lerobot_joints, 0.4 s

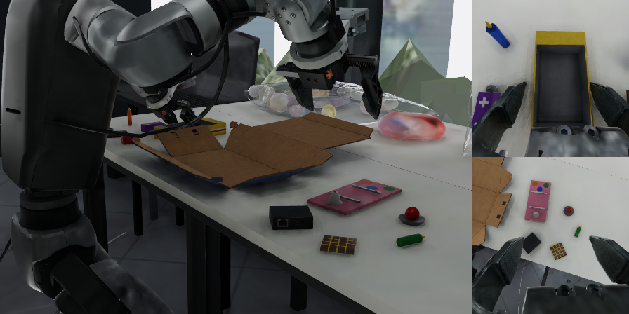R joints 18 -81 -56 -8 33 68 68, 221 -354 176, 58 19 -79, 31 -95 1, 86. L joints -22 43 5 -7 -67 63 32, 335 248 21, 66 7 -75, 11 -99 0, 86. Camera -313 -909 326, 54 80 -27, 83 -56 0
{"right_j1.pos": 17.7, "right_j2.pos": -80.7, "right_j3.pos": -56.0, "right_j4.pos": -8.4, "right_j5.pos": 32.9, "right_j6.pos": 68.3, "right_j7.pos": 67.6, "right_grip.pos": 100, "left_j1.pos": -22.0, "left_j2.pos": 43.1, "left_j3.pos": 4.9, "left_j4.pos": -7.0, "left_j5.pos": -66.9, "left_j6.pos": 63.3, "left_j7.pos": 31.9, "left_grip.pos": 100}

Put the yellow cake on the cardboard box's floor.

{"right_j1.pos": 17.7, "right_j2.pos": -80.7, "right_j3.pos": -56.0, "right_j4.pos": -8.4, "right_j5.pos": 32.9, "right_j6.pos": 68.3, "right_j7.pos": 67.6, "right_grip.pos": 100, "left_j1.pos": -23.2, "left_j2.pos": 42.9, "left_j3.pos": 3.1, "left_j4.pos": -5.0, "left_j5.pos": -64.7, "left_j6.pos": 61.5, "left_j7.pos": 29.9, "left_grip.pos": 100}
